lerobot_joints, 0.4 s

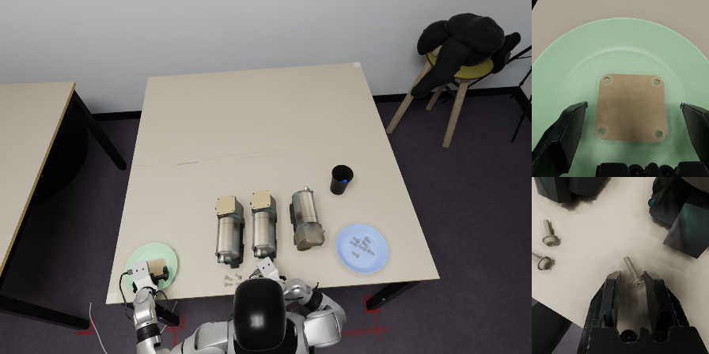R joints -23 -21 39 -36 78 61 -66, 215 -2 18, 59 31 -75, 46 -89 0, 20. L joints 16 59 33 -2 -55 41 -10, 254 386 37, 77 13 -63, 17 -98 1, 81. Camera -86 -8 1174, 52 -2 -85, -7 -100 -2
{"right_j1.pos": -23.4, "right_j2.pos": -21.3, "right_j3.pos": 39.4, "right_j4.pos": -36.0, "right_j5.pos": 77.6, "right_j6.pos": 60.6, "right_j7.pos": -65.7, "right_grip.pos": 24, "left_j1.pos": 16.4, "left_j2.pos": 59.3, "left_j3.pos": 32.7, "left_j4.pos": -2.4, "left_j5.pos": -55.2, "left_j6.pos": 41.0, "left_j7.pos": -10.4, "left_grip.pos": 99}

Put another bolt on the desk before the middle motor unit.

{"right_j1.pos": -24.1, "right_j2.pos": -25.7, "right_j3.pos": 33.0, "right_j4.pos": -40.5, "right_j5.pos": 88.5, "right_j6.pos": 63.7, "right_j7.pos": -69.9, "right_grip.pos": 23, "left_j1.pos": 16.4, "left_j2.pos": 59.3, "left_j3.pos": 32.7, "left_j4.pos": -2.4, "left_j5.pos": -55.2, "left_j6.pos": 41.0, "left_j7.pos": -10.4, "left_grip.pos": 100}
